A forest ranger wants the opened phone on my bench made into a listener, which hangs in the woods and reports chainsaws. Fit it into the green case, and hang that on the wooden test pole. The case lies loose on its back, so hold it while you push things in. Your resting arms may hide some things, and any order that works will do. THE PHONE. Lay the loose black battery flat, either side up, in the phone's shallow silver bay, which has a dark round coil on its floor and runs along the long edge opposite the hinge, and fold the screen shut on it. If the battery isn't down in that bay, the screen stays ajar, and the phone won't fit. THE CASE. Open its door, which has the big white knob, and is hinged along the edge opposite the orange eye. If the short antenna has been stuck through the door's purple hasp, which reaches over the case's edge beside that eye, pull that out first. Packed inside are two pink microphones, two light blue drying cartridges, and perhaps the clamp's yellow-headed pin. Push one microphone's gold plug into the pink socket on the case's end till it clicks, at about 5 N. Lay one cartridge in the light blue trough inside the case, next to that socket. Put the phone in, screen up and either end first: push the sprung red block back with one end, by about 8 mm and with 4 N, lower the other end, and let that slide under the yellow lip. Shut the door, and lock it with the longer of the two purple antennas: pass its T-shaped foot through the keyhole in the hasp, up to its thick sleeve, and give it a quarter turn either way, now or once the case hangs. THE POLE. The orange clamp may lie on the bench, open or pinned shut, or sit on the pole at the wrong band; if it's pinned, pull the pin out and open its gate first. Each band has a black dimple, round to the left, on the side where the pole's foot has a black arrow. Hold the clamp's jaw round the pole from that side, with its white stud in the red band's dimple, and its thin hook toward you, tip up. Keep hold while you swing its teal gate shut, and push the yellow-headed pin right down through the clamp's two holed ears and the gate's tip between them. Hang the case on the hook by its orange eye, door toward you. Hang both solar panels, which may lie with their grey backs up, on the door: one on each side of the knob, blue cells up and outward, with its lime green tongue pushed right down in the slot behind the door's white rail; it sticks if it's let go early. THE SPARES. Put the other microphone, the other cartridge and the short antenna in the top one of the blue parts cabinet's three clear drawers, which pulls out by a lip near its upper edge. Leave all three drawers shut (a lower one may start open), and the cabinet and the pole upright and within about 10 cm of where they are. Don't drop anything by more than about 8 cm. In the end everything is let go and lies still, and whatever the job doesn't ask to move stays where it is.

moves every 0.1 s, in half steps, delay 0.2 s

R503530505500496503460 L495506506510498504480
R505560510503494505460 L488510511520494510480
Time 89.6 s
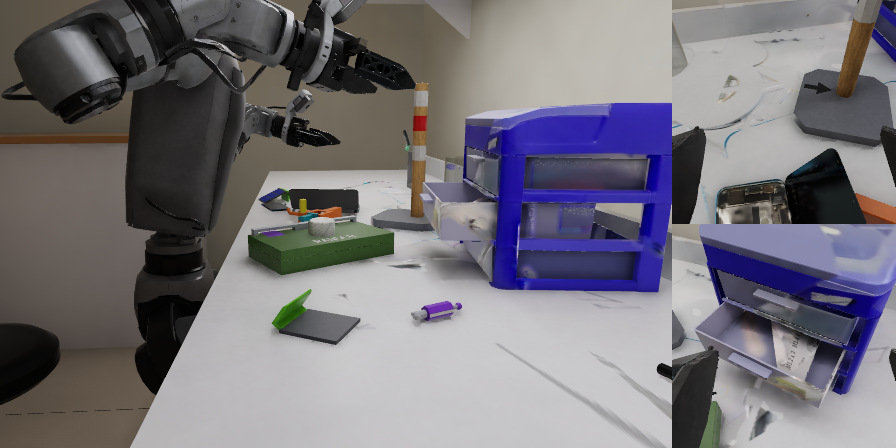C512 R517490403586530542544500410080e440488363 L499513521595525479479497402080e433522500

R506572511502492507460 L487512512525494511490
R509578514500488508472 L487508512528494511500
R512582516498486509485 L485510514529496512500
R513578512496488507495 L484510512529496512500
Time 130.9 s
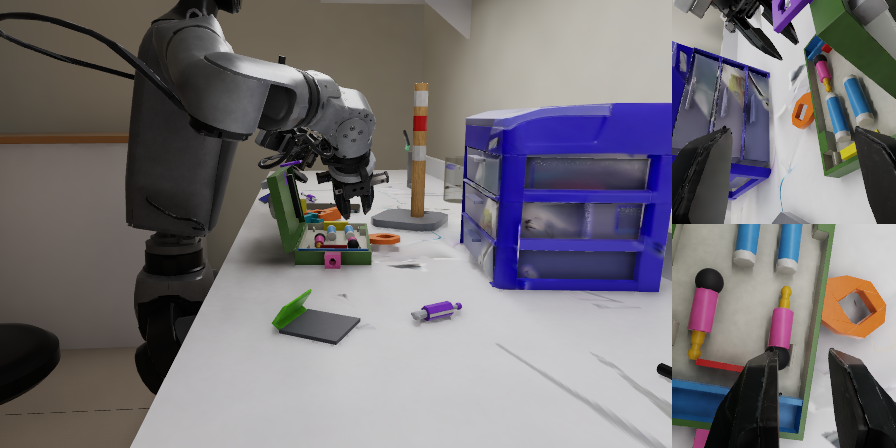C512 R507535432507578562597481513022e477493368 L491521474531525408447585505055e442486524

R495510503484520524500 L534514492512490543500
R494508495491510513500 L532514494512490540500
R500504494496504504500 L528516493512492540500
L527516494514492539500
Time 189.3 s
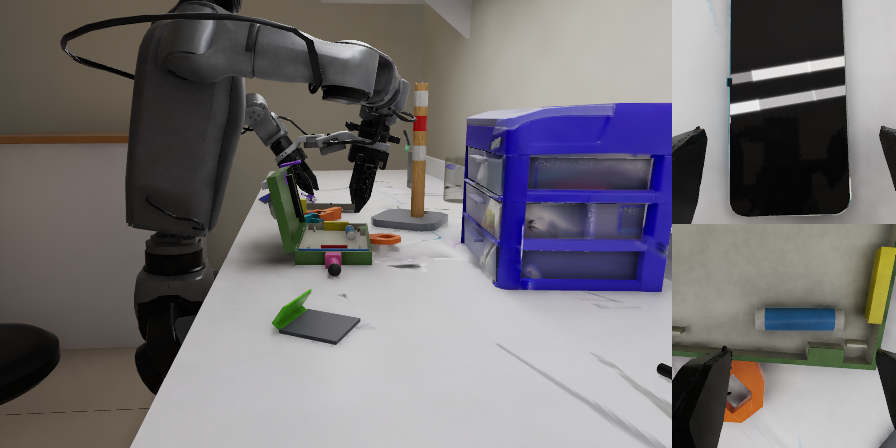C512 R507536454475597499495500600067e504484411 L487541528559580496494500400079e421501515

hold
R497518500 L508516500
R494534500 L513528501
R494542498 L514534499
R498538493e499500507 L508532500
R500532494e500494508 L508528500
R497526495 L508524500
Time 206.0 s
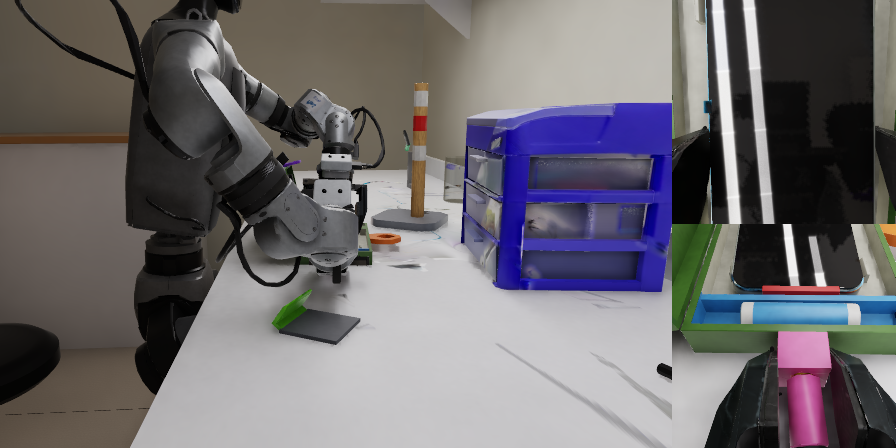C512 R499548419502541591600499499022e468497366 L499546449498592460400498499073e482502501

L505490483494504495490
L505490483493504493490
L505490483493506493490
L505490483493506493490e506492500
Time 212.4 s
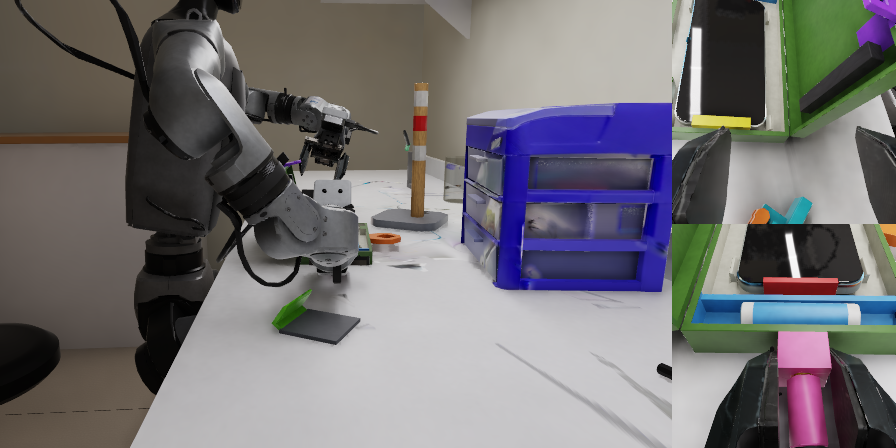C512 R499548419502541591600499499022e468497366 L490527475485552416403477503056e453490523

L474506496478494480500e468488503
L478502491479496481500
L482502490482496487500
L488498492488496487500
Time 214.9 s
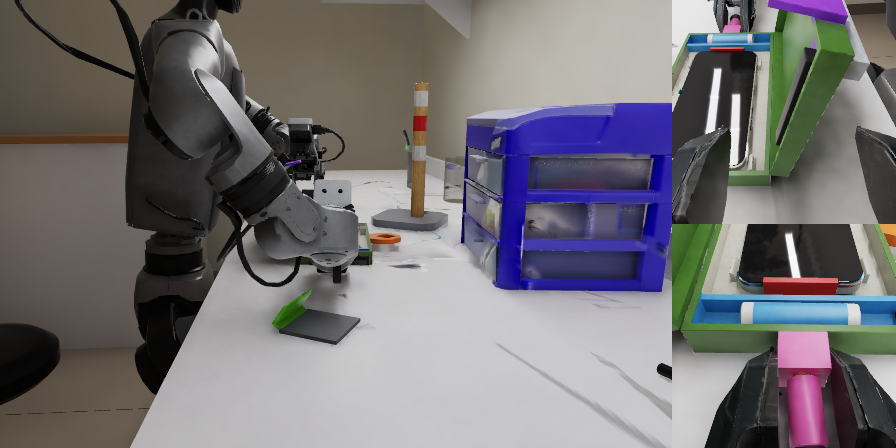C512 R499548419502541591600499499022e468497366 L482529471500532405400499500056e443491524

L494504476
L499504475
L501504472
L527498479
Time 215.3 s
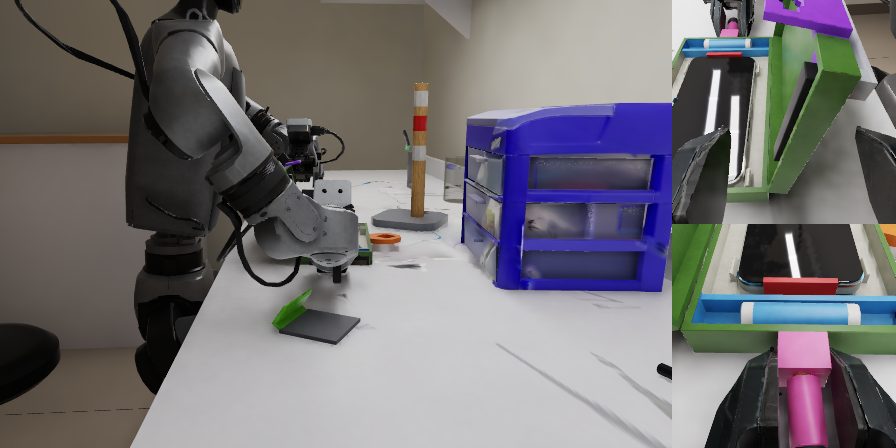C512 R499548419502541591600499499022e468497366 L482529468500532405400499500056e443492523

L554492487501502501500
L572494494
L579500498502496504500
L577518501502496504500
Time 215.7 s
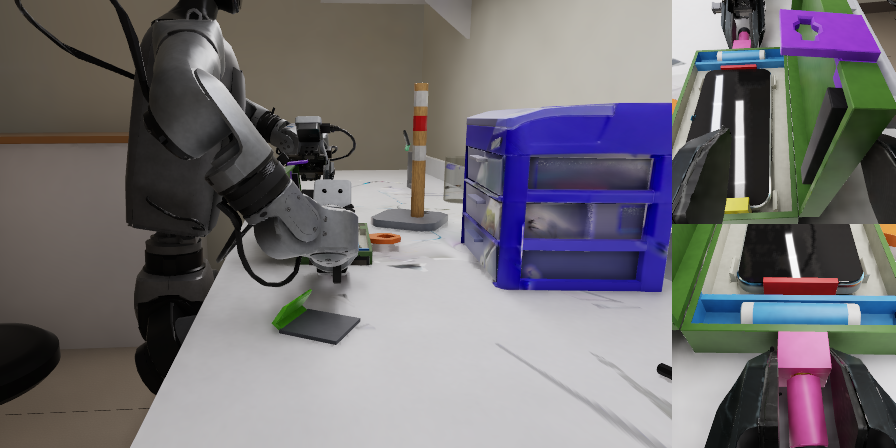C512 R499548419502541591600499499022e468497366 L490527464498532405400501502056e449497522

L574530501
L547528504
L536534505506500502500
L531536501
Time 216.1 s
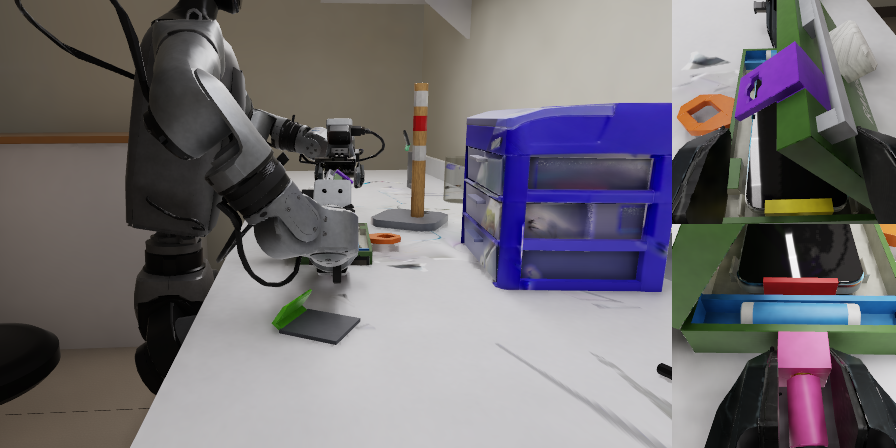C512 R499548419502541591600499499022e468497366 L502530463500531405400500500056e457503518

L534536498
L524526500
L516522501
L513520498
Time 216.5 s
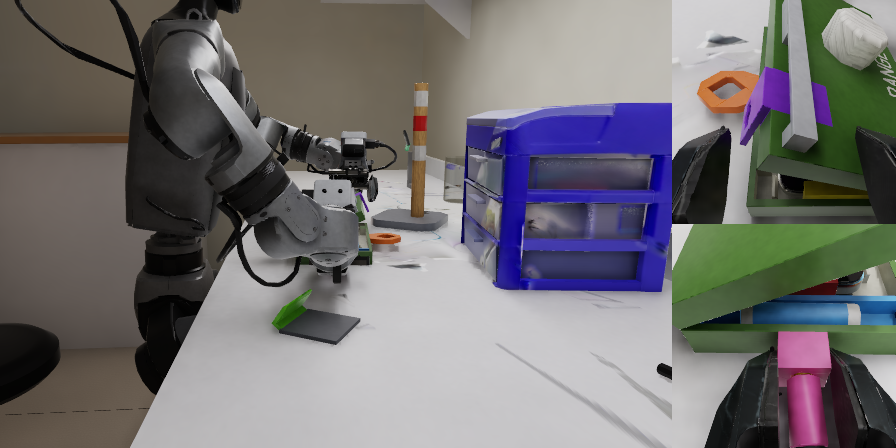C512 R499548419502541591600499499022e468497366 L508536464500532405400499499056e463507514

L511520497
L508518497
L508514497
L507512495
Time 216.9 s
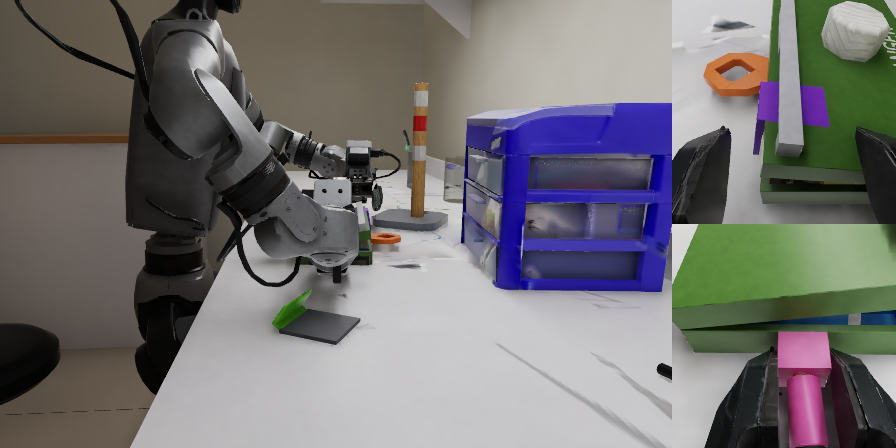C512 R499548419502541591600499499022e468497366 L510540464501533405400498499056e465509511

L508512494
L505512494
L502508494
L502506494
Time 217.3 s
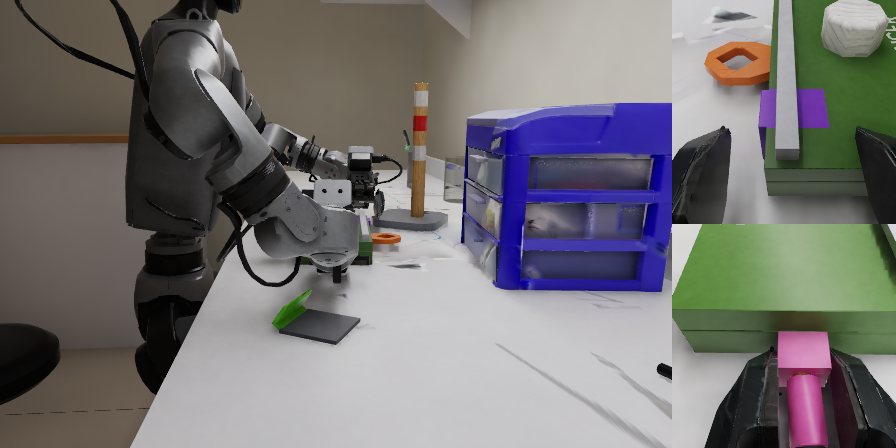C512 R499548419502541591600499499022e468497366 L510542464500532405400499500056e466510510

L502506494
L502506494
L502506494
L502506494
L502506494
L502506494
L502506494
L502506494
L502506494
L502506494
L502506494
R500500500500500500514 L503488508
R500500500500500500513 L503470521
R500488497501500501510 L494474546511498502500
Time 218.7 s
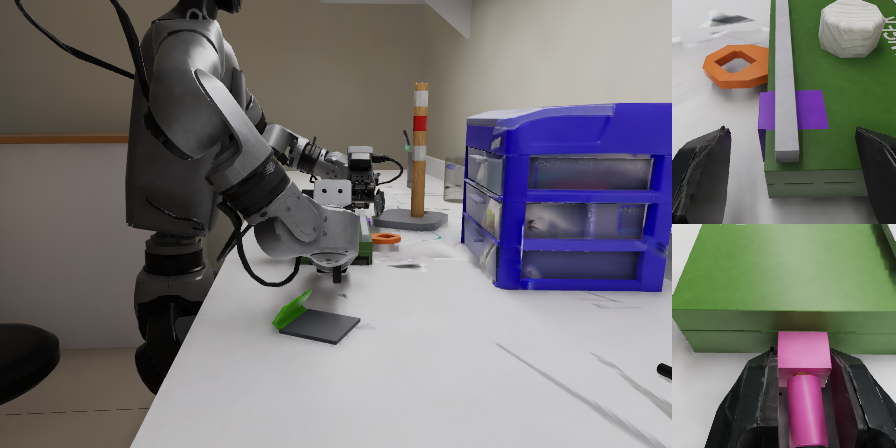C512 R499548419502541591600499499023e468497366 L510541465499532405400500501056e466509510

R500474494 L488478559518496500500
R502464491 L482490565523496502500
R502462491 L480494565524496503500
R504462493 L480494568524496503500
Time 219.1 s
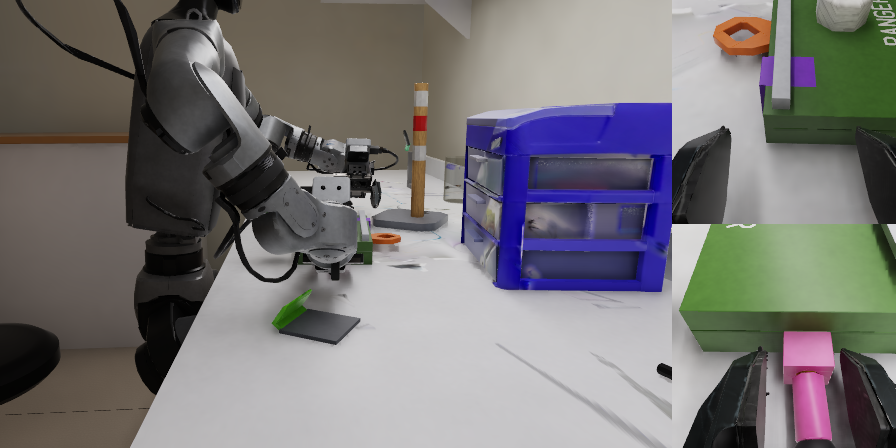C512 R498546418501542591600500499033e468494365 L508539477503543410400497496056e463504515

R504462493 L481496569526496501500
R517458475496496502500 L483498568526496501473
R527456457490492505500 L481500572528494501473
R535458451488492508500 L481498569526494501486
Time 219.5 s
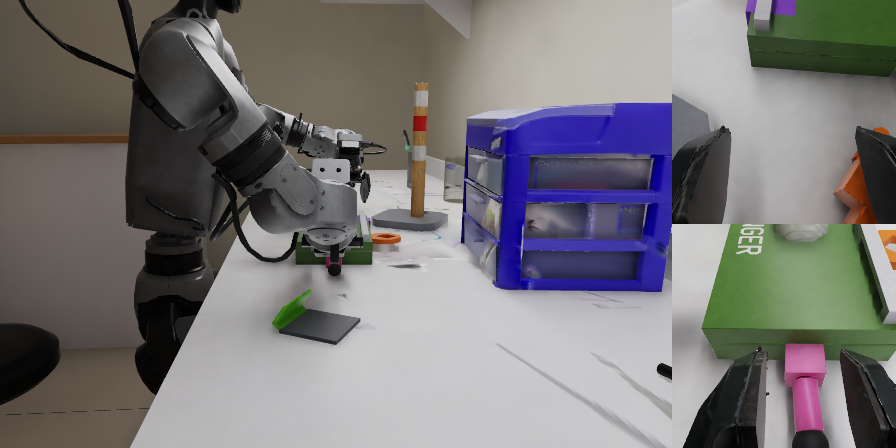C512 R498541416500542591600500500033e468489363 L505539488505555417400496492050e458499519

R540470479486496506500 L481500569527496503500
R543480509485498502500 L483500573528496501500
R538486523486500501500 L484502572528494501500e489466509
R517494542487502499521 L481502572529492504500e491466508
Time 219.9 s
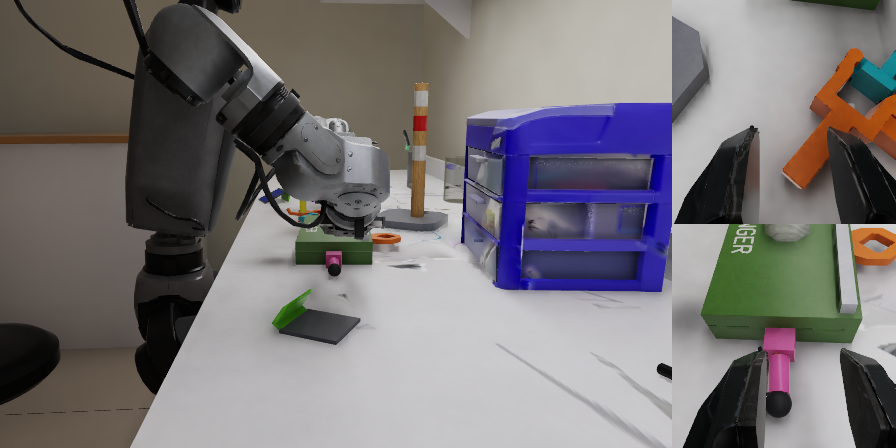C512 R503535411494548587600504505033e470484363 L501539501506568427401495488030e455493522

R501498559491504498521 L479504572530492505500
R491500567494502495512 L481504566526492504500
R486500570497504495500 L483504570529492504500
R480498573498504493500 L480504573530492505500
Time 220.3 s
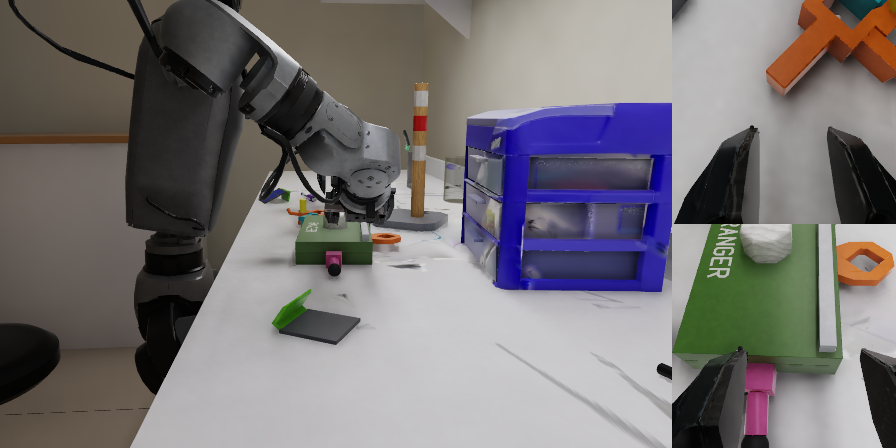C512 R506534419495554584600504504053e473483364 L497539513506579440402495483030e453488523

R478498569500502494500 L480504571530492505500
R477498571500502494500e507526507 L480502571530492505500
R477498574497504495500 L480502573530492505500
R480494568498504493500 L481502569530492505500
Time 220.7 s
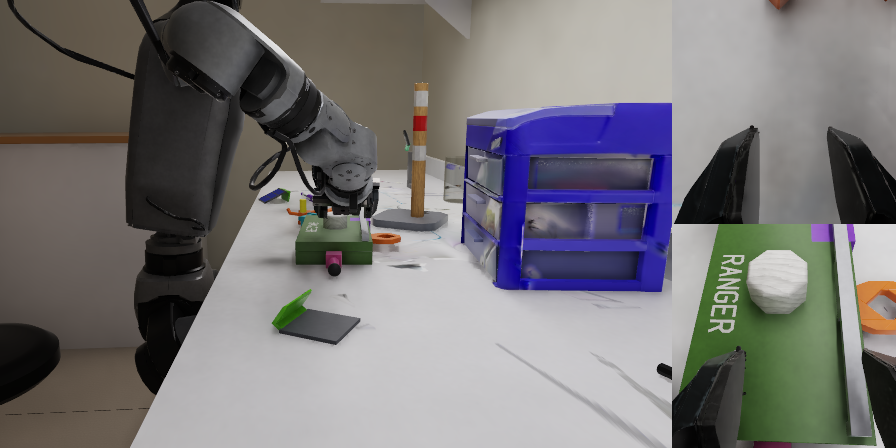C512 R502535433498555583600502501054e475484365 L493540526506589455403496478030e452485524

R489494539498502493500 L479500575533492505500
R497496516 L475500582539490508500
R502496504 L482500562529492507500
R502494504 L481500563530490508500
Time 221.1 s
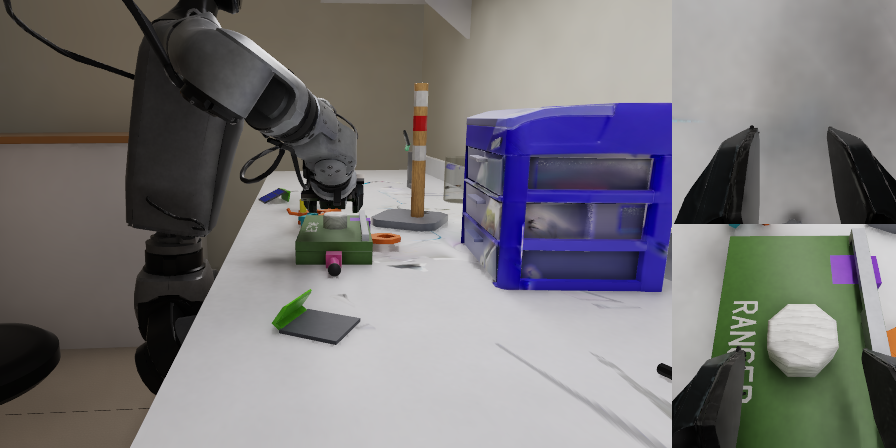C512 R499535441501556583600500498054e476488366 L490540536505595470403497474030e451484524

R502494504 L478498569533490508500
R502494504 L481498558529492507500
R502494504 L482496553526492507500
R502494504 L482496551526492507500
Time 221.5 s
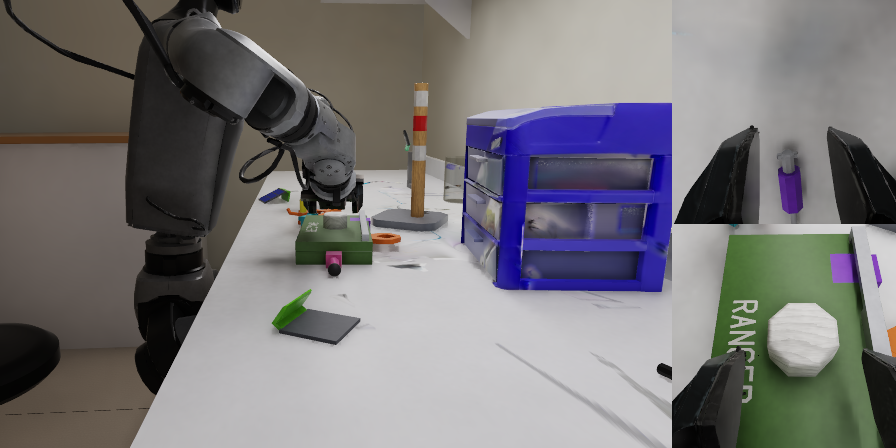C512 R499535441501556583600500498054e476488366 L487540546502599487405498470030e451482524

R503496503 L482494551526492507500
L485494541522492506500
L488494532519494506500
L489494530519496506500
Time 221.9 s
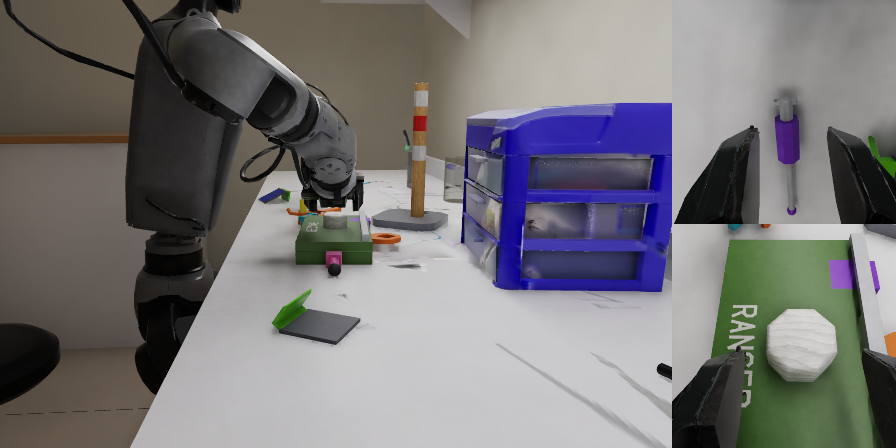C512 R499534441501556583600499499054e476488366 L485540553500600499406499466030e450481524

L490492529517496505500
L490492526516496506500
L490492526516496506500
L490492526516496506500
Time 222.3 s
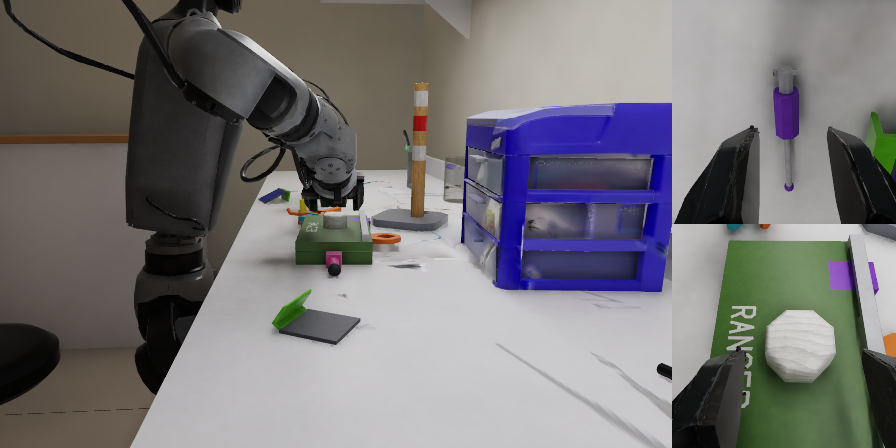C512 R499534441502556583600499499054e476488366 L483539557497600507406500465030e450481524

L491492525514496505500
L494492519511496502500
L495494514507498501500
L495494512
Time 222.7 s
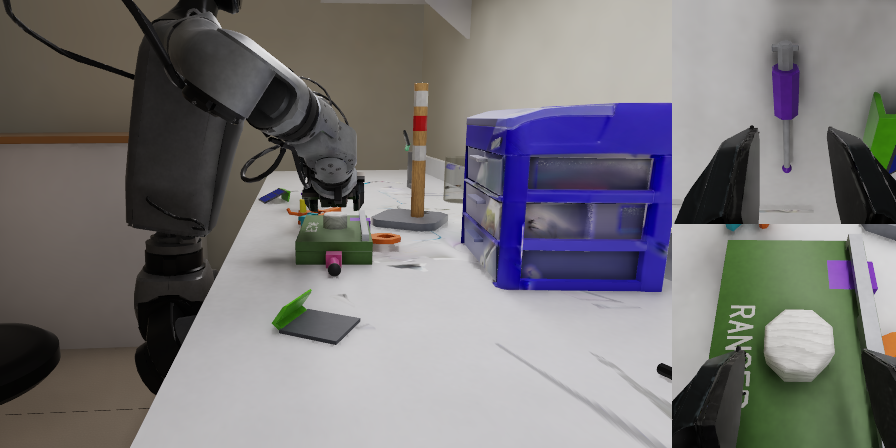C512 R499534441502556583600499499054e476488366 L483539559494599514407500463030e450480524

L494496510
L495496509
L494496510
L495498509
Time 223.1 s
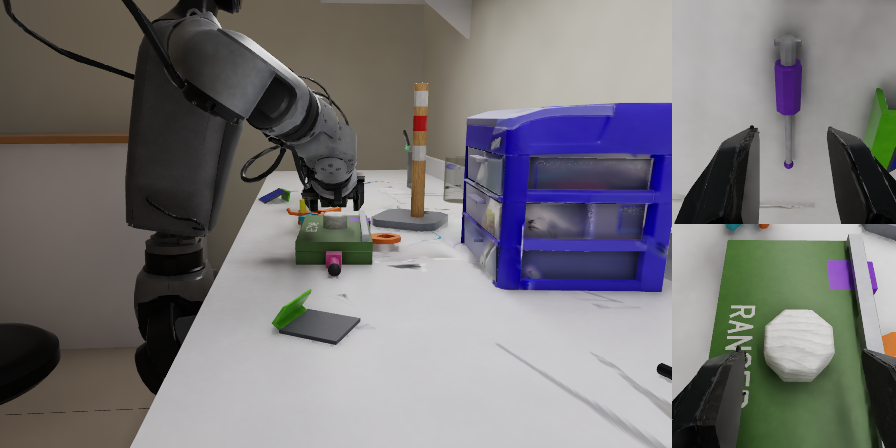C512 R499534441502556583600499499054e476488366 L483538560494599514407500464030e450480524

L498498506
L500498503
hold
hold
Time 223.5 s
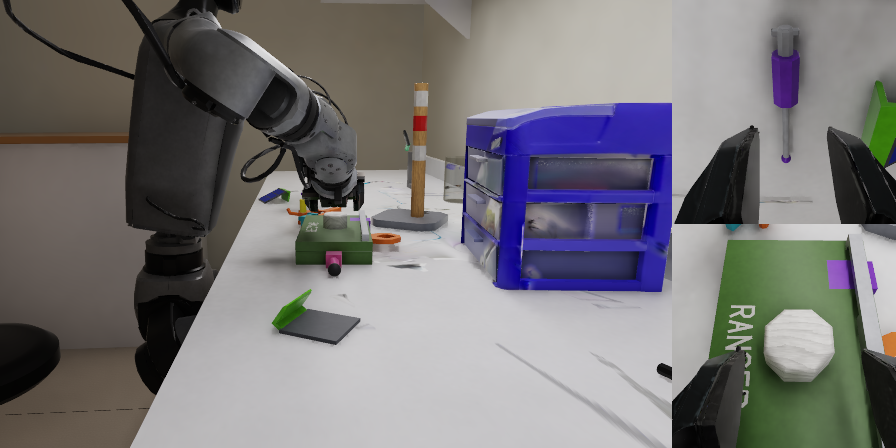C512 R499534441502556583600499499054e476488366 L482538561494599516407500463030e450480524

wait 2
R499508510 L500518503
R500516518 L500532506
R498520520 L500538506
R498520511 L497534503
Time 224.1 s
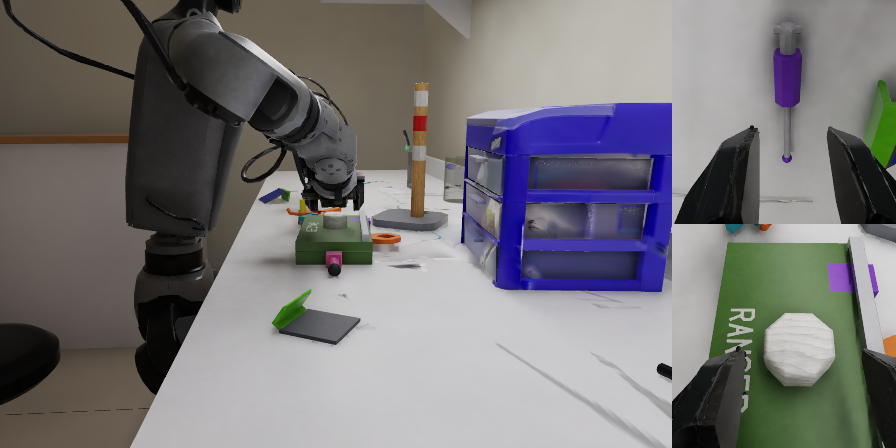C512 R499534443501555584600499499054e477489367 L482539561494598516407500462030e450481524

R499518507 L497528503
R499516504 L496526502
R499514504 L496524499
R497512503 L497518500
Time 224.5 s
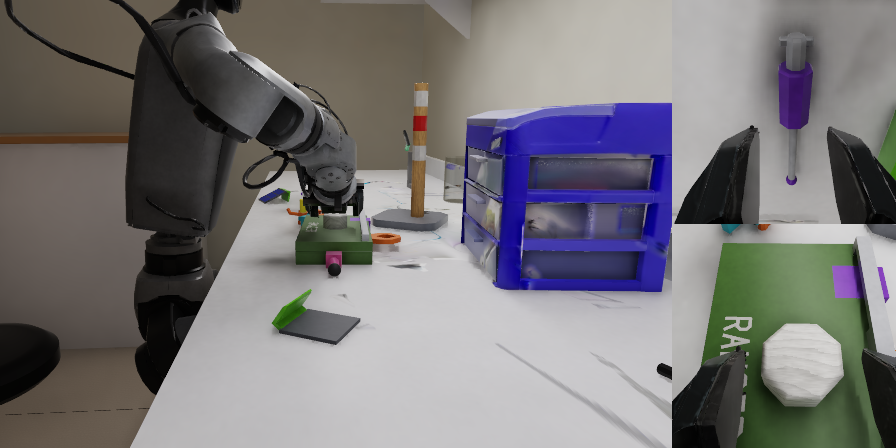C512 R499537445502555583600499499054e478493369 L482544562494598516407501462030e452484524

R497510503 L496518499
R497510503 L496520499
R497510503 L500520497
R497506503 L497516497
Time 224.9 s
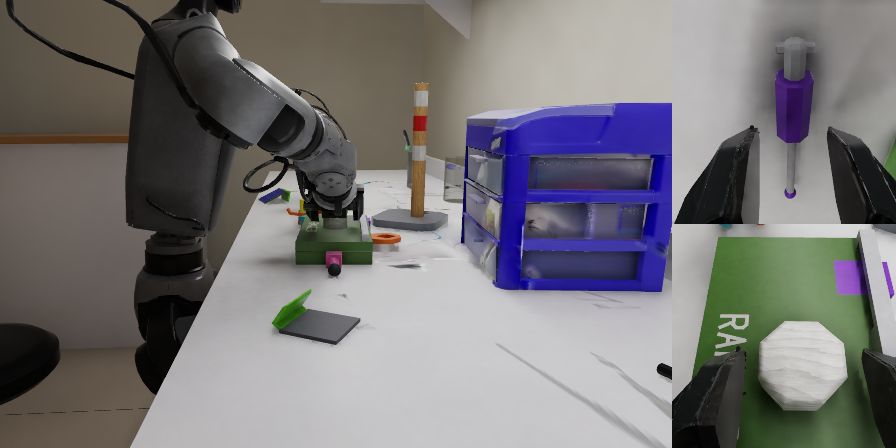C512 R499539446502555583600499499054e478494369 L482547563494598517407501462030e453486524

R497504500 L497510497
L500506497
L498506496
R497500500499498501460 L498506496499500501470
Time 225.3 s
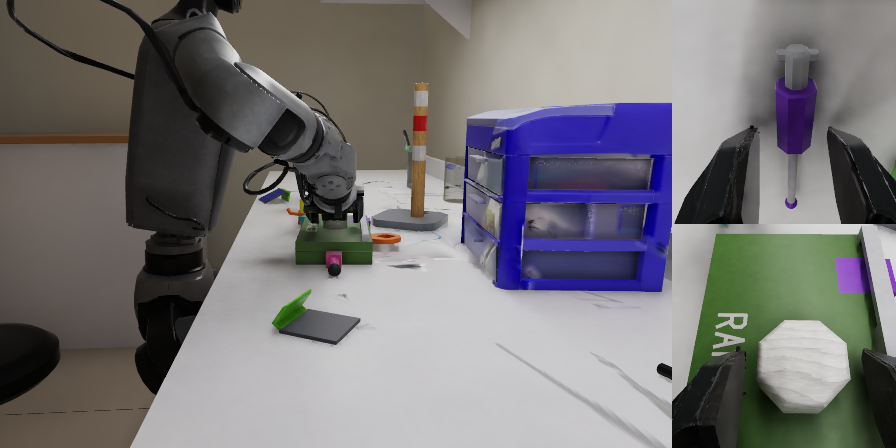C512 R499540446502556583600499499054e479495370 L482549563494598517407501462030e453487523

R497500500499498501460 L501504496500500500470
R499500501499498501460 L500502497500500500485
R499500501500500500463 L500502497500500500487
R500500500500500500463 L500502497497500500487
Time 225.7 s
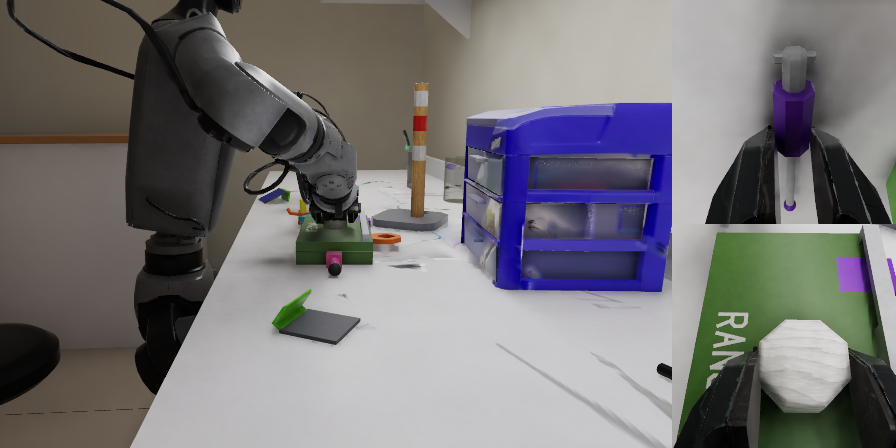C512 R499540446501556583600499499038e479495370 L481549563494598517407501462014e453487523

R497500500500500500463 L499502499497500500487
R497500500
hold
hold
